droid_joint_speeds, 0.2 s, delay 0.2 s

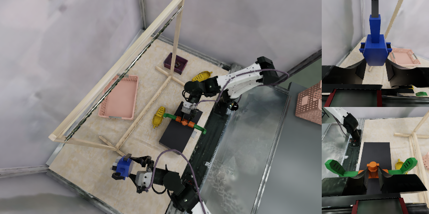R joints 36 71 41 -4 -53 -25, 178 -17 158, -7 94 -34, 100 5 -7, 30. L joints -19 44 45 -6 -35 -14, 298 296 300, 96 27 -7, 28 -94 21, 62. Camera 206 209 1007, 14 -27 -95, -89 -46 0

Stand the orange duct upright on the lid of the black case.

[-0.10, 0.18, -0.43, 1.30, -0.13, 0.61, 1.00, 0.00, 0.00, 0.00, 0.00, 0.00, 0.00, 0.76]
